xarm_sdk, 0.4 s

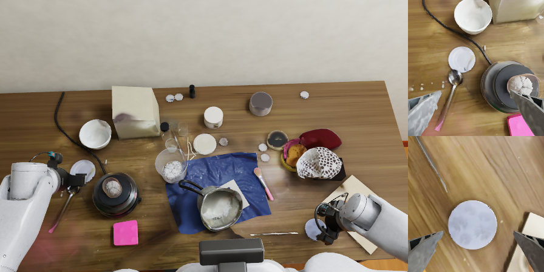R 223 -346 53, 11 18 -98, 86 -50 1, 82. L 357 439 216, 37 -3 -93, -8 -100 0, 82. Camera -34 51 1291, 43 -2 -90, -4 -100 0
right.set_servo_cartesian([222.5, -346.2, 52.9, 179.5, -12.3, 59.9])
right.set_gripper_position(843)
left.set_servo_cartesian([356.5, 438.5, 215.7, 179.8, -21.9, -4.7])
left.set_gripper_position(843)

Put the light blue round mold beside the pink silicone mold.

right.set_servo_cartesian([219.5, -341.9, 43.1, 179.8, -12.1, 60.0])
left.set_servo_cartesian([356.4, 438.5, 215.8, 179.9, -22.0, -4.7])
left.set_gripper_position(850)
